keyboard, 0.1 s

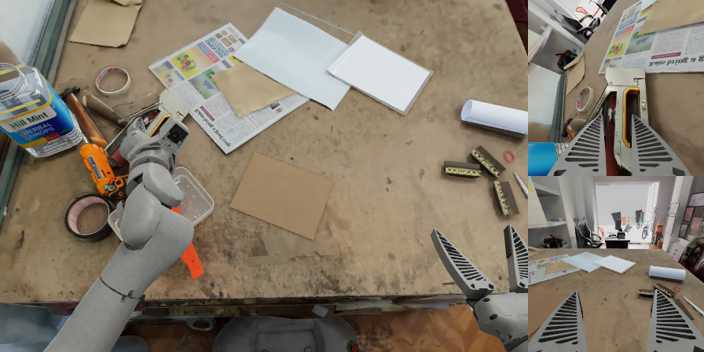R 380 579 150, -4 34 94, 100 -1 5, 119. L -247 715 427, -28 61 74, 68 67 -30, 44. Camera 762, 3 92 40, 100 -3 0

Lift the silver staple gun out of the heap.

L> w1 x44
